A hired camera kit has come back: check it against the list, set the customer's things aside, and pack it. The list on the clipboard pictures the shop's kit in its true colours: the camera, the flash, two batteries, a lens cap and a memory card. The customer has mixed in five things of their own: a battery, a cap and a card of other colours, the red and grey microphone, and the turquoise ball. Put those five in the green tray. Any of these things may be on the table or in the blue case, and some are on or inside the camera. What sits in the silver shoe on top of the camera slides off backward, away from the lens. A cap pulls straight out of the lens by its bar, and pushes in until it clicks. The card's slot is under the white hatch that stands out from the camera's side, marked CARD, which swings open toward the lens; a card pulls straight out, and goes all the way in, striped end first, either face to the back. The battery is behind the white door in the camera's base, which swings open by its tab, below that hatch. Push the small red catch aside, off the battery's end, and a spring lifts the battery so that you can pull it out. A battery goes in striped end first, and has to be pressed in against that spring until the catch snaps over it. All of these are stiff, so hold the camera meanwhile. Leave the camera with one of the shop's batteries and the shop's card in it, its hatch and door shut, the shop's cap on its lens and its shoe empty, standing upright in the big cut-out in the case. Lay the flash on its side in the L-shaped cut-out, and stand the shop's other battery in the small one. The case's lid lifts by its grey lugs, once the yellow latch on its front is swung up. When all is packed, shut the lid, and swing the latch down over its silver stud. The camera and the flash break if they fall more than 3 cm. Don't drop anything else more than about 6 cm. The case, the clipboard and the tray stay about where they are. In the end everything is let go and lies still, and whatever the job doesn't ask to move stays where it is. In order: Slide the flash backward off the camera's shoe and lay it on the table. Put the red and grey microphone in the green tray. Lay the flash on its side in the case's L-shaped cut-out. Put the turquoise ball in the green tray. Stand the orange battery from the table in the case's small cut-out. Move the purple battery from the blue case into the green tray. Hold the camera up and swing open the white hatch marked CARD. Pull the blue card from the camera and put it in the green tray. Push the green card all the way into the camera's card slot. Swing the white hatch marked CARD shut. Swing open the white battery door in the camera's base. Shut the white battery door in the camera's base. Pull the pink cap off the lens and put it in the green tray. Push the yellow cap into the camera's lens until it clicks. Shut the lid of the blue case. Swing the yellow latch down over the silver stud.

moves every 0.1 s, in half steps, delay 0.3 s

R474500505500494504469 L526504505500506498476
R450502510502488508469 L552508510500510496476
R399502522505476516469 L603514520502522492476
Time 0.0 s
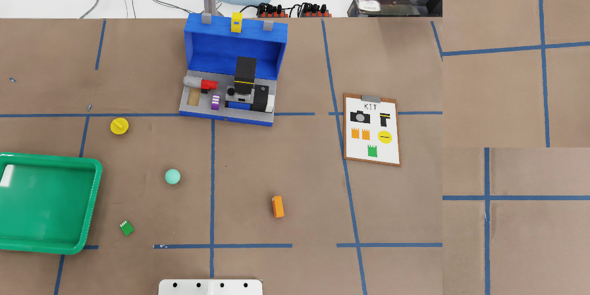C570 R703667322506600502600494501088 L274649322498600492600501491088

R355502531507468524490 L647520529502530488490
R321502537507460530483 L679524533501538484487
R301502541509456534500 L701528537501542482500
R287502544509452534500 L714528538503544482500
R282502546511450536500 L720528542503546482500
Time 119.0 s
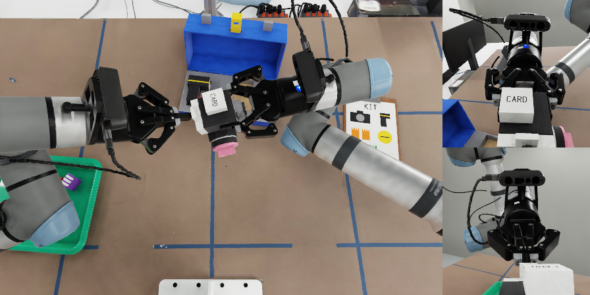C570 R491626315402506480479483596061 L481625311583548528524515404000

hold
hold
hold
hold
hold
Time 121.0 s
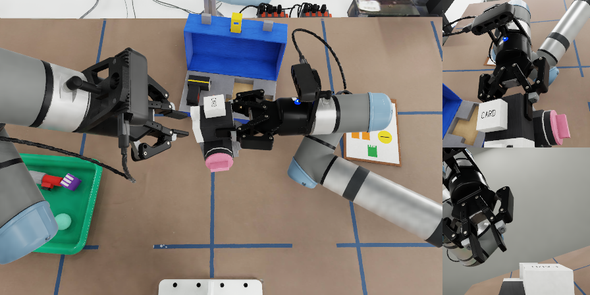C570 R490630312400501497497536593061 L480616302560578516505516401030

R501530482390540496490 L510466448482524555500
R501530482392538496490 L505476462487516536500
R501528484400536498490 L501486476493508520500
R501526484406534498490 L502494488496504510500
R501524486418530497490 L502498494
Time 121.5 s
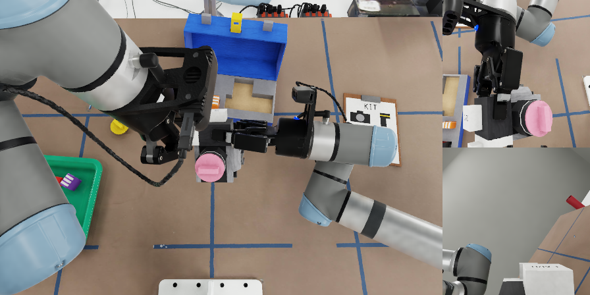C570 R490634309401507515515581556061 L482610293527596501486505401030

R502520488430526499490
R502516492450518498490
R502510494468512499490
R502506496482506499490
R502504498492504500490
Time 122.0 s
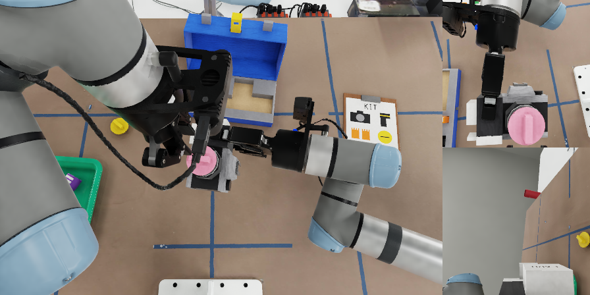C570 R490637307405519526522597511061 L482609291521598499483502401030

hold
hold
hold
hold
hold
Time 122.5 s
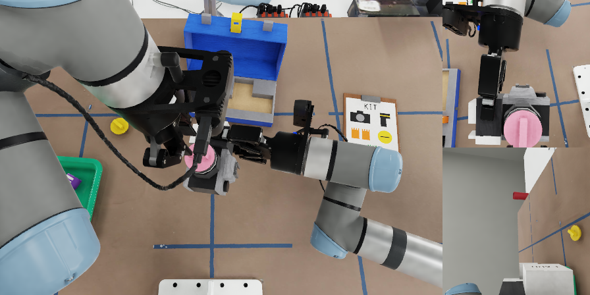C570 R490638306406522527523597500061 L482609291521598498483502401030

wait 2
L504524502
L510548502500502502500
L514572501
L516586501
L514582499
L512574500
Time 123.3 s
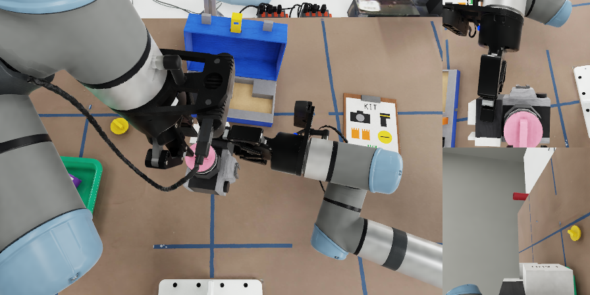C570 R490639306406522528522597499061 L483611291521598498483502401030

L508554500
L506536500
L502522500
L500512500
L500506500
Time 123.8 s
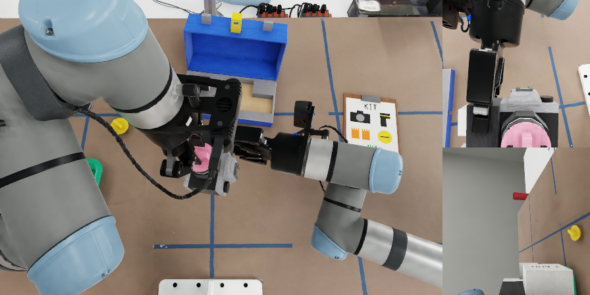C570 R490639306406522528522597499061 L485622291520598498482502402030

L498504500
hold
hold
L498502500500500502470
L498502500500500502470
L498502500500500502470
